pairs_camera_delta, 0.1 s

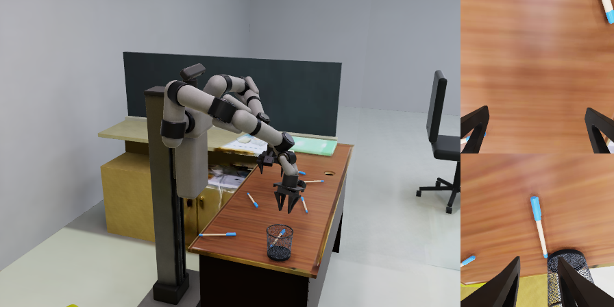R 205 208 1633, -15 98 13, 80 20 -56, 35. L 190 88 1998, -3 93 36, -95 -13 28, 89. Base. Camera 857, 0 -94 -34

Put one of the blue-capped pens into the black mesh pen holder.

R: position x=-2 y=+13 z=+5 rotation rx=+0.3 ry=-3.0 rz=-0.5 grip=+1 | base forward=+0 left=+0 turn_left=+0.0
